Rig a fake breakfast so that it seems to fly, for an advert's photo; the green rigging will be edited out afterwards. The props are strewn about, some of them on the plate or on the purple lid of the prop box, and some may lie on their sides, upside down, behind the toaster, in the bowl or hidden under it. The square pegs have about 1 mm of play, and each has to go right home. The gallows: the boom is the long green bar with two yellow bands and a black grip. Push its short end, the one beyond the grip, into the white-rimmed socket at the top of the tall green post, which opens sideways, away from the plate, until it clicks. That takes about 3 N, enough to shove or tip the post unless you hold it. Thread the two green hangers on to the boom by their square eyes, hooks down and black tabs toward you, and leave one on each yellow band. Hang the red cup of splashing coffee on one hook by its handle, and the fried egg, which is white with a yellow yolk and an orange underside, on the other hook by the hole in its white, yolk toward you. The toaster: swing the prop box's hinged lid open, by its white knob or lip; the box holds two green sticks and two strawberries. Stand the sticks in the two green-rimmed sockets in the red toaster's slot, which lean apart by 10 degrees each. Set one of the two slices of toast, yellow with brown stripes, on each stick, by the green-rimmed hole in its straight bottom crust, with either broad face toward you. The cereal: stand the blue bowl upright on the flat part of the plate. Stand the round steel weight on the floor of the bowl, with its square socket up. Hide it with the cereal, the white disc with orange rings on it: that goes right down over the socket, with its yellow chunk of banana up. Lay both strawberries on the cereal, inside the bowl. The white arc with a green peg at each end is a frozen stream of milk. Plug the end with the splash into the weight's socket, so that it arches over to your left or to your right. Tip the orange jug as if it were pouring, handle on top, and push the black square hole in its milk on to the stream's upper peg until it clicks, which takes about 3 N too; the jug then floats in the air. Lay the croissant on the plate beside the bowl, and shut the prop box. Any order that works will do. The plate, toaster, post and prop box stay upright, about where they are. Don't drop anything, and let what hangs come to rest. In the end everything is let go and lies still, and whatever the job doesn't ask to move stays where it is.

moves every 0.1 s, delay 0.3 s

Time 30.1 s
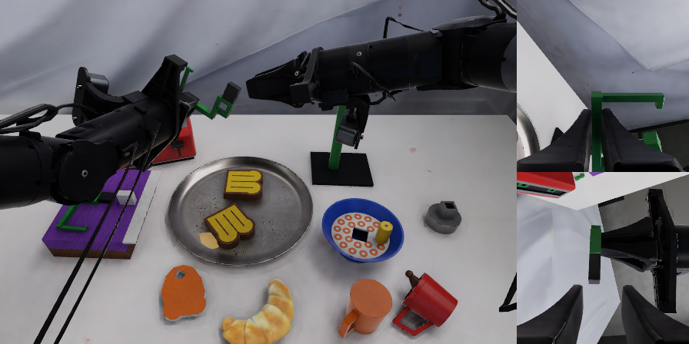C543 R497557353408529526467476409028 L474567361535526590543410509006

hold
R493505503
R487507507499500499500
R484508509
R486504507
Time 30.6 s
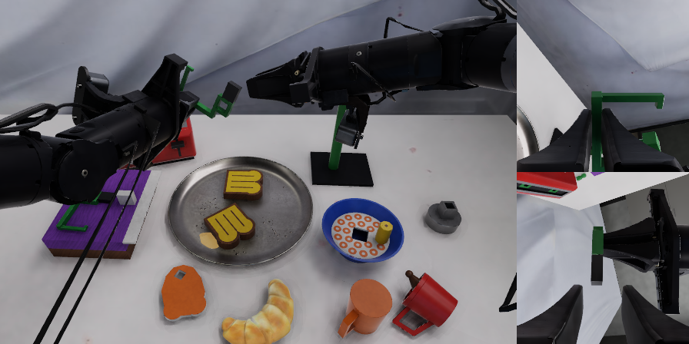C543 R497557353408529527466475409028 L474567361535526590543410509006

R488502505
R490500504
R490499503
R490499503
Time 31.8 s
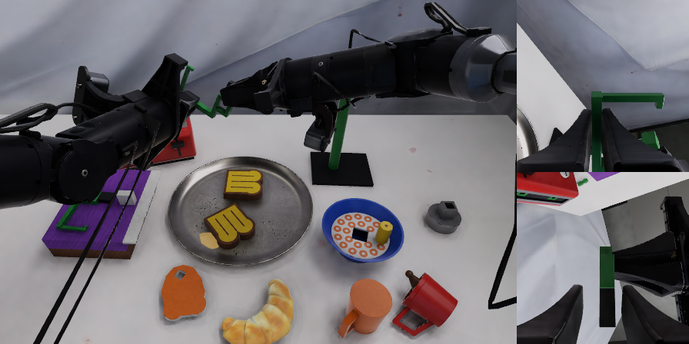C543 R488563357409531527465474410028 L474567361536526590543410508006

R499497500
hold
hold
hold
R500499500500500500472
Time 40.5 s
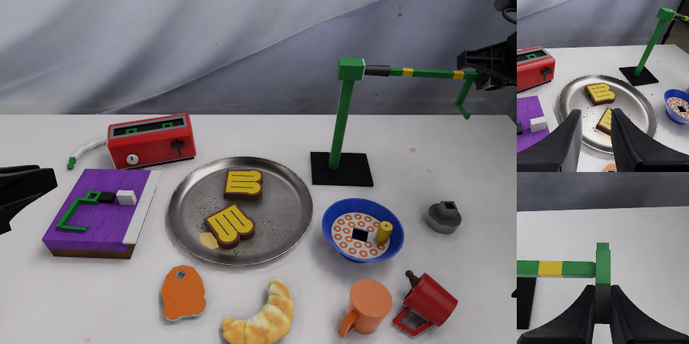C543 R589571377501576565600503494009 L441564319553532579585477453020

R496500500
hold
hold
hold
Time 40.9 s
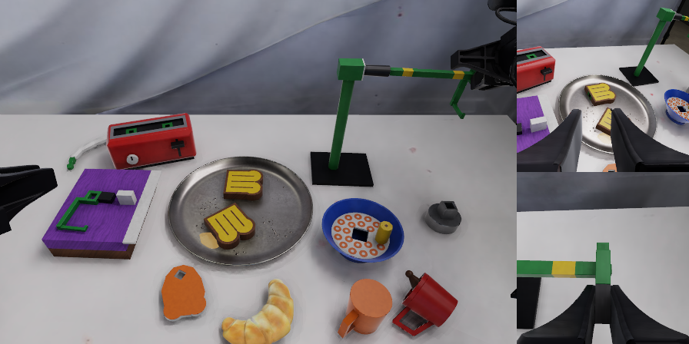C543 R587571377501576565600503494009 L441564319553532579585477453020

R494500501
R488500501
R484500501
R482499501
R477499502
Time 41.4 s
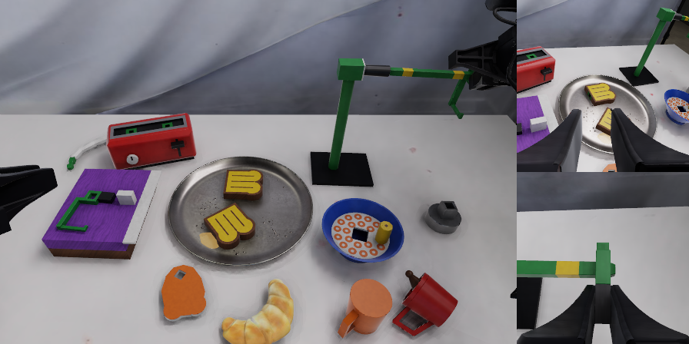C543 R586571377502576565600503494009 L441564319553532579585477453020

R471499502
R467499502
R468499502
R478499502
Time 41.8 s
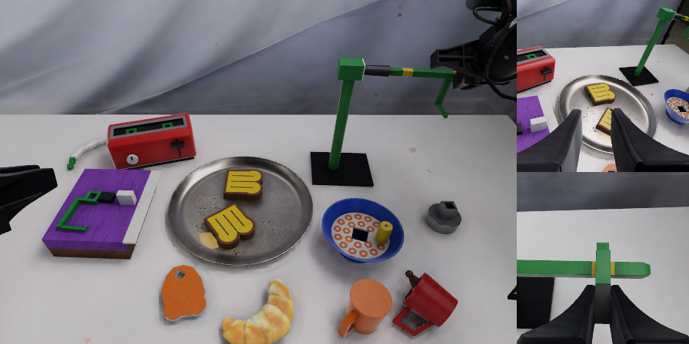C543 R579571378502576565600503494009 L441564319553532579585477453020

R483499502
R485500502
R486501502
R487503502
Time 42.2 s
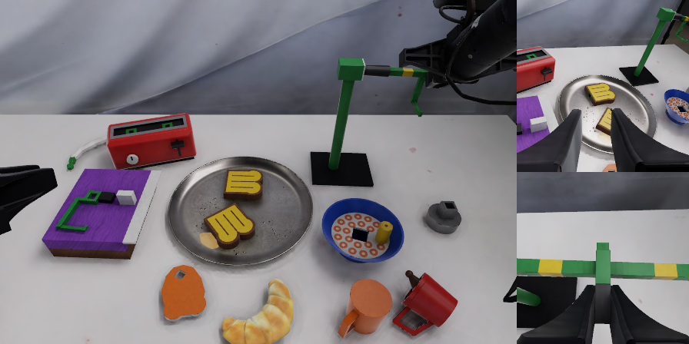C543 R568570378501575566600503495009 L441564319553532579585477453020

R489504502
R494504502
R495504501
R494503501
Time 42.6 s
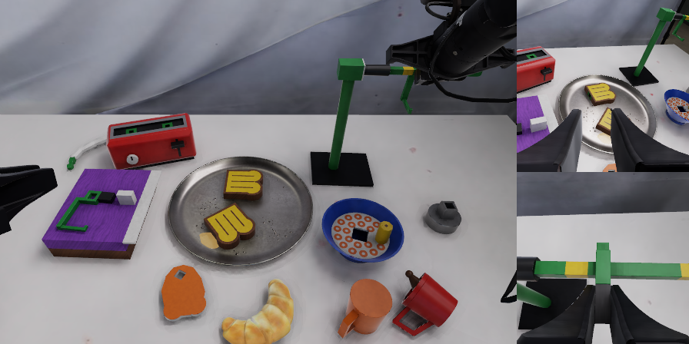C543 R563569378502575566600503494009 L441564319553532579585477453020

R492503502
R492503502
R495503502
R498504501
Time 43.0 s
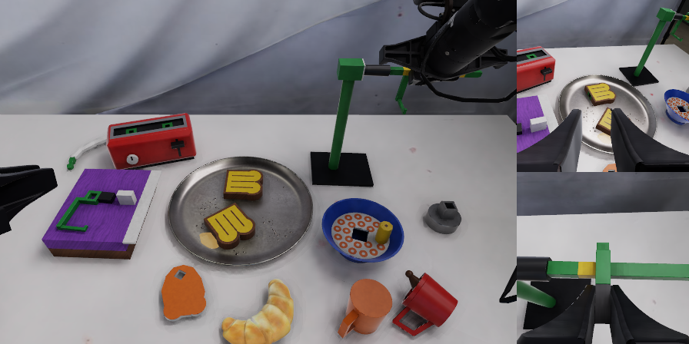C543 R561569378502575566600503494009 L441564319553532579585477453020

R500504501
R500504501
R500504501
R500504501
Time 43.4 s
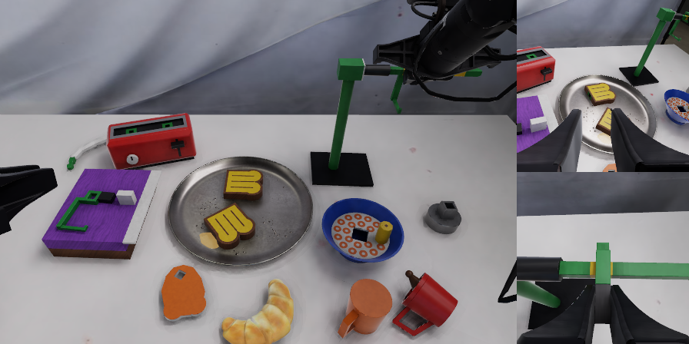C543 R560569379502575566600503494009 L441564319553532579585477453020

R500503501
hold
hold
hold
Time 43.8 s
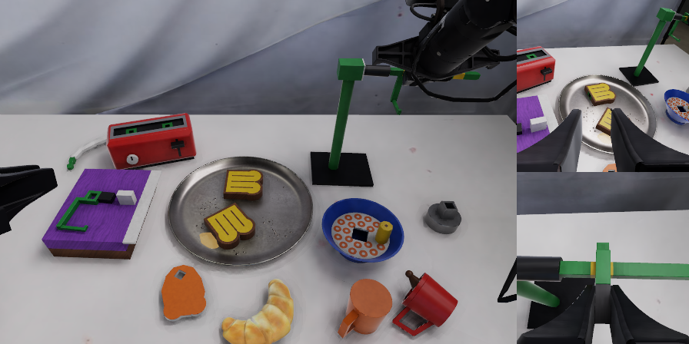C543 R560569379502576565600502494009 L441564319553532579585477453020

hold
R500501500500500500540
R500501500500500500540
R500492491500500501540
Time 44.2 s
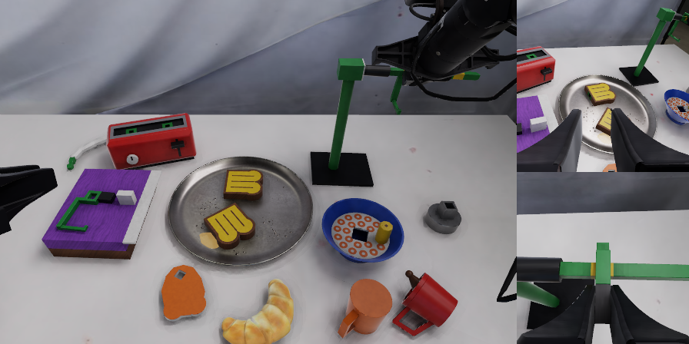C543 R560569379502576565600502494009 L441564319553532579585477453020

R499482483500500501532
R499479478499498499518
R497480477499497498506
R495490478498494496500
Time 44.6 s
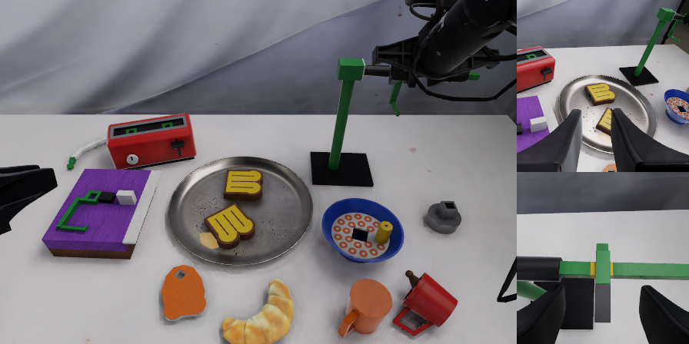C543 R560569378503576565600502494059 L441564319553532579585477453020

R494499479497492494500
R489513472494483485500
R484522466492474478500
R483529459490467472500
